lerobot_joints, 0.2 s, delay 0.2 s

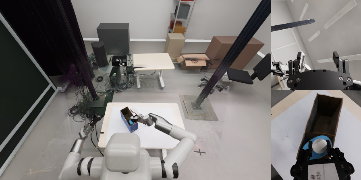R joints 69 46 -81 -112 87 42 -21, 455 -8 230, 47 54 -69, 77 -64 2, 31. L joints 6 44 4 -82 -117 50 -58, 426 290 337, 56 -61 56, -38 41 83, 69. Camera -107 -44 1249, 68 1 -73, 3 -100 1
{"right_j1.pos": 68.7, "right_j2.pos": 46.3, "right_j3.pos": -80.7, "right_j4.pos": -112.4, "right_j5.pos": 86.8, "right_j6.pos": 42.3, "right_j7.pos": -20.5, "right_grip.pos": 44, "left_j1.pos": 5.8, "left_j2.pos": 43.8, "left_j3.pos": 4.2, "left_j4.pos": -82.1, "left_j5.pos": -116.7, "left_j6.pos": 49.5, "left_j7.pos": -57.6, "left_grip.pos": 99}

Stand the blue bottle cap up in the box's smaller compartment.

{"right_j1.pos": 65.9, "right_j2.pos": 45.8, "right_j3.pos": -81.6, "right_j4.pos": -111.0, "right_j5.pos": 83.2, "right_j6.pos": 40.4, "right_j7.pos": -19.1, "right_grip.pos": 0, "left_j1.pos": 5.8, "left_j2.pos": 43.8, "left_j3.pos": 4.2, "left_j4.pos": -82.1, "left_j5.pos": -116.7, "left_j6.pos": 49.5, "left_j7.pos": -57.6, "left_grip.pos": 100}
